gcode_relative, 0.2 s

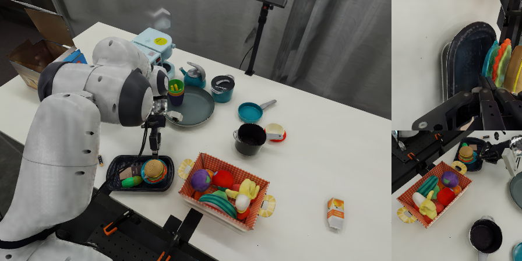R 426 108 61, -74 -38 -56, -50 -25 83, 3. Camera 72 -255 871, 53 28 -80, 47 -89 0

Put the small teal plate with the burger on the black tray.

G91 G1 X-0.2 Y-0.3 Z-6.1 A0.4 B-0.9 C0.0 S0.0
